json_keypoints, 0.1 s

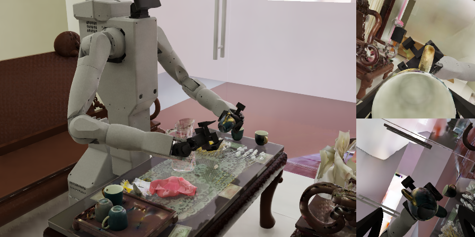R 596 -78 262, 31 94 17, 44 2 -90, 89. L 568 78 245, 21 -95 22, -90 -10 42, 72. Camera 1363 -1508 912, -53 77 -34, 82 57 0
{"right": {"points": [559.0, -189.9, 241.6, 572.2, -78.8, 311.3, 619.8, -76.4, 213.3]}, "left": {"points": [542.5, 192.8, 219.4, 526.3, 73.6, 264.7, 609.4, 83.3, 225.9]}}

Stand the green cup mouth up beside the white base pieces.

{"right": {"points": [558.7, -211.0, 240.5, 573.6, -98.7, 308.3, 619.9, -98.5, 208.6]}, "left": {"points": [521.1, 229.9, 222.7, 523.7, 109.3, 245.8, 570.4, 117.5, 224.4]}}
